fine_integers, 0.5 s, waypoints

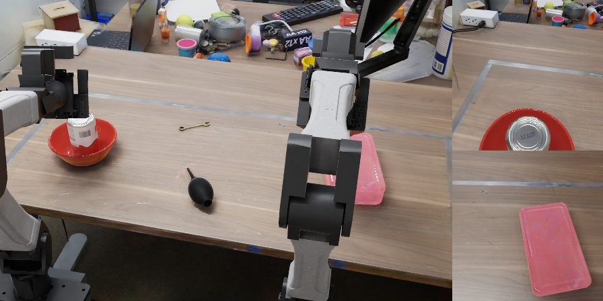R 336 -246 222, 72 0 -69, 2 -100 2, 73. L 355 317 175, 89 17 -43, 19 -98 1, 73. Camera -643 -268 896, 78 18 -60, 23 -97 0
33647,-24649,22233,28752,387,12292,7303,35496,31745,17510,-25707,-2519,-16156,7331

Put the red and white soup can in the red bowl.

done
